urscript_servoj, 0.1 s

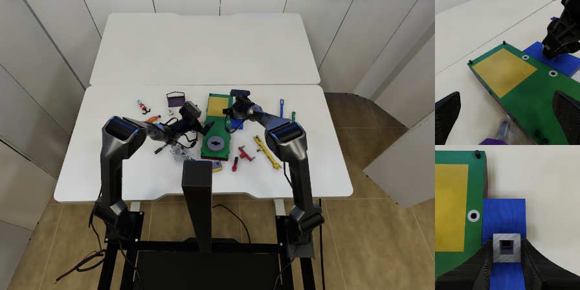R joints 26 130 -93 -24 36 47, 487 -109 55, 48 -2 -87, -5 -100 0, 26. L joints -27 119 -55 15 -36 3, 449 47 90, 73 -54 -42, -65 -74 -16, 100. Camera -198 -17 968, 50 0 -87, 3 -100 2
servoj([0.4592, 2.2690, -1.6170, -0.4218, 0.6242, 0.8261]) # right
rq_move(188) # right
servoj([-0.4769, 2.0810, -0.9684, 0.2654, -0.6299, 0.0592]) # left
rq_move(0) # left

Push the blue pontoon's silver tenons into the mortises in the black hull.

rq_move(212) # right
servoj([-0.4838, 2.0770, -0.9691, 0.2585, -0.6184, 0.0548]) # left
